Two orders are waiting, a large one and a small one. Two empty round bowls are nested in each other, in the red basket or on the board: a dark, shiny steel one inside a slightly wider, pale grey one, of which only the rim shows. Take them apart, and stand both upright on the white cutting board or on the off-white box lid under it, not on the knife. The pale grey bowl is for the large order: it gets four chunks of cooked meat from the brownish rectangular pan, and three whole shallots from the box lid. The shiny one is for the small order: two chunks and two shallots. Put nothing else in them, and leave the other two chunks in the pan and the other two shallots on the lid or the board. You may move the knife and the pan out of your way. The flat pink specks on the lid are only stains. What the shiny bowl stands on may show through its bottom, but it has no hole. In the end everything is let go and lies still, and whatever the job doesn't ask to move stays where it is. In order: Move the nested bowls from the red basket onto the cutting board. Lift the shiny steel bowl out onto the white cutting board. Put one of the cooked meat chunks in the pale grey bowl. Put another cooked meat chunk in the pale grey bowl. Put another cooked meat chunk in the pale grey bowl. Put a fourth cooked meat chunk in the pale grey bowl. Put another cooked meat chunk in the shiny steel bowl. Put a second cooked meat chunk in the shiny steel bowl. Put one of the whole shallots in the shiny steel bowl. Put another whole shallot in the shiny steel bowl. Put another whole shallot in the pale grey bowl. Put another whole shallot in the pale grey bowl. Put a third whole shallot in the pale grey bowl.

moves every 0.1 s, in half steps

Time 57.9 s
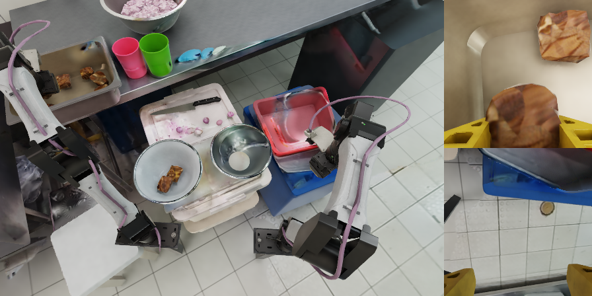C563 R582670325514598515583480553060 L364641378465580548591517538038

L616314462536522523490
L637384450513528507490
L655444436496532493490
L669480421486532489490
L675490412485532486490
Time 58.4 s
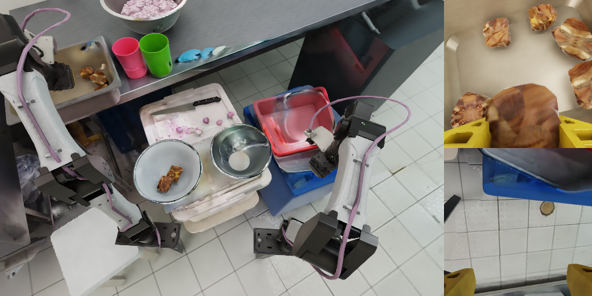C563 R582670325514598515583480553060 L392627368473579555596517523038

L671504411488534489490
L662520413490536489490
L648550420490542491490
L638564430494546492490
L627578442496548493490
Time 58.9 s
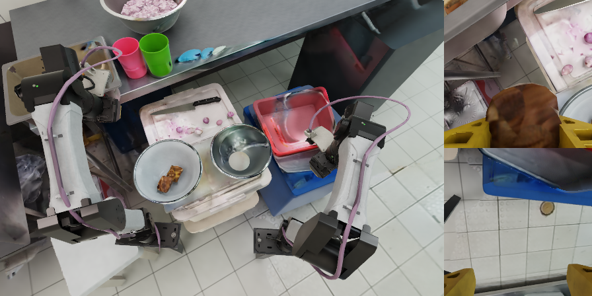C563 R582670325514598515583480553060 L424641350494590544599510493038

L620580454501550494490
L617580464505550495490
L616580470508548494490
L616582472508552492490
L613584473507552489490
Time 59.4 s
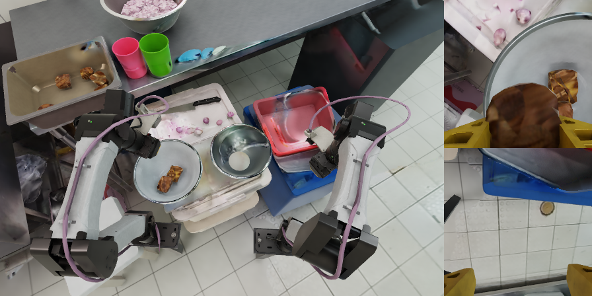C563 R582670325514598515583480553060 L448666337511594531591503459038

L604594479509544488490
L596602486509536488490
L576598500513524487490
L563586513518514486490
L545554527522504487490
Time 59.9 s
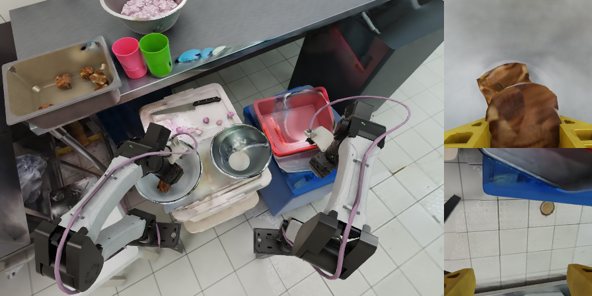C563 R582670325514598515583480553060 L461694327518596520579498439038

L537528535524502487490
L526498537522500487490
L516490526515498489490
L510488517510498492515
L510488511508498494515
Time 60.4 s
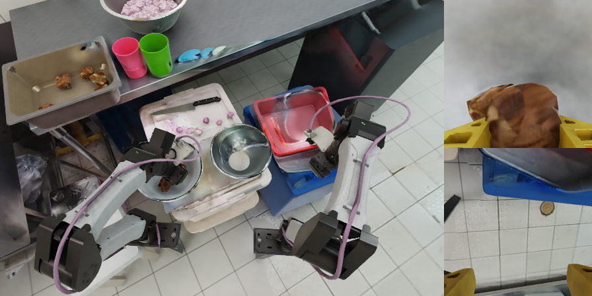C563 R582670325514598515583480553060 L464697331522594526578499438045

L510488511506498493514
L510486511506498493500
L510486511507500496500
L508486508505500495500
L506488508505500497500
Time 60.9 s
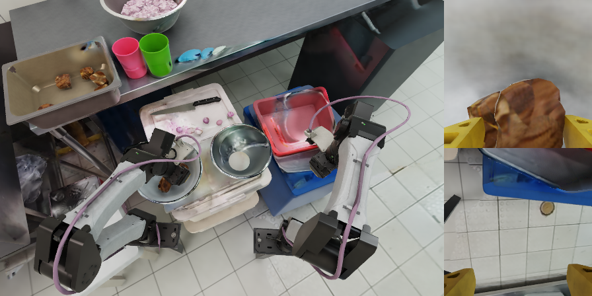C563 R582670325514598515583480553060 L465697331523593528579499439052

L505490505
L503492505
L503492505
L503492505
L501494502
hold
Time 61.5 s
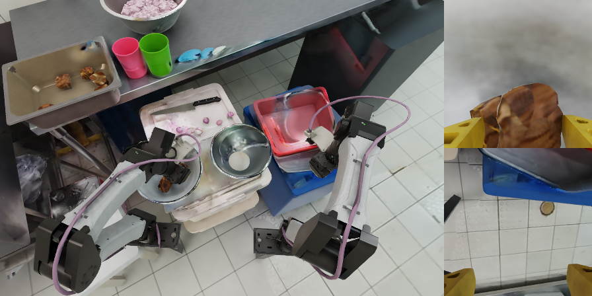C563 R582670325514598515583480553060 L465695332524593529579499439052

hold
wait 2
L494480501500498500500
L489458502500496498500
L471412510503492497500
L450380511501490496500
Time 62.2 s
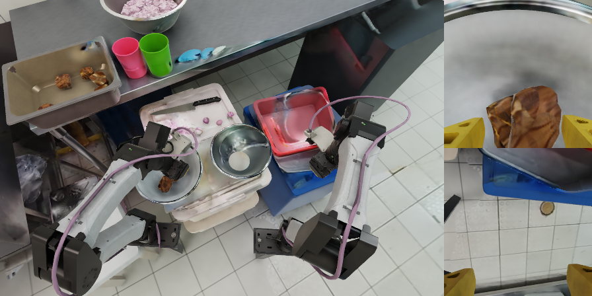C563 R582670325514598515583480553060 L464685335525591534581499442052

L423372513500476498520
L407382509499466498520
L390406505495458497510
L380416511495456497500
L377422518495456495500
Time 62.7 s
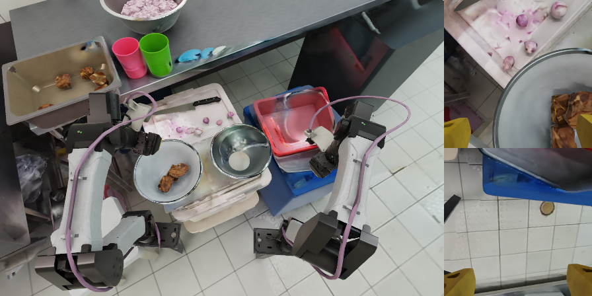C563 R582670325514598515583480553060 L441657343514586549596501471071

L379422525497458493500
L380420529500458492500
L382418531500458492500
L381416533502458490500
L381416535502456490500
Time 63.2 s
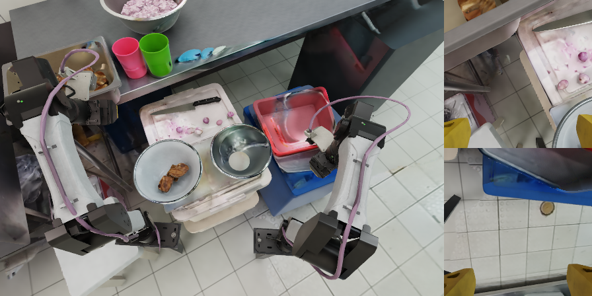C563 R582670325514598515583480553060 L413635352498582557600500504071

L376424538503450486500
L375432540506446485500
L365462548507454487500
L357484557507462489500
L359528573506472491500
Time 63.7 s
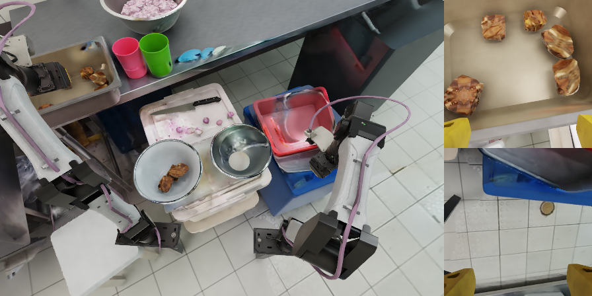C563 R582670325514598515583480553060 L385619363481575563594496533071

L368558590506480491500
L406588593500492490500
L430586596502498492500
L455566578
L470550559504502499500
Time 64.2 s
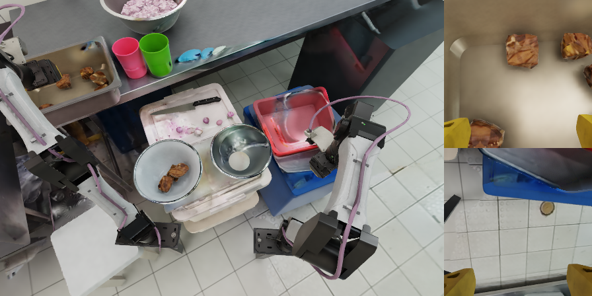C563 R582670325514598515583480553060 L370633377482577561592491538071

L483534539
L485526527
L487526520
L488530516
L489532514497500495500
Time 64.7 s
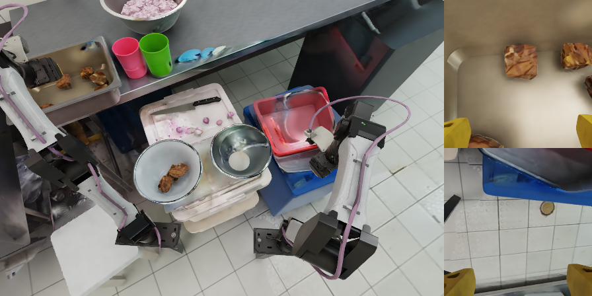C563 R582670325514598515583480553060 L369634380481575563592491537071

L491528512497500495500
L494518507
L498506501
hold
L500496498
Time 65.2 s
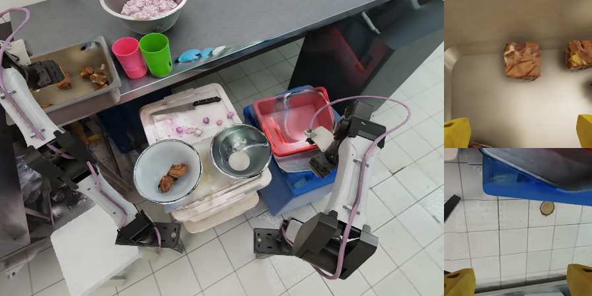C563 R582670325514598515583480553060 L368638382483576562592490537071

L500494498
L500494498
L501494496
L501494496
L502494499
L502494499
L502494499
L500494498
L500496498
L500496498
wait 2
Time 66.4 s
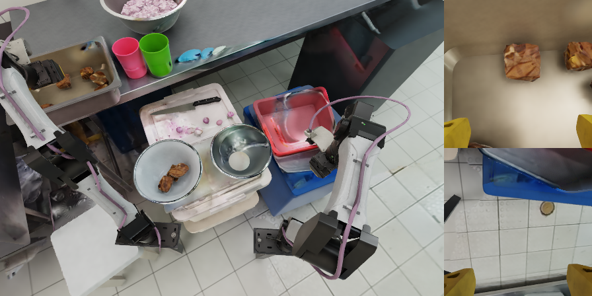C563 R582670325514598515583480553060 L368637382483576563592490537071

hold
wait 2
L496506516
L491510531
L478530569501500502500
L468560601501500502500
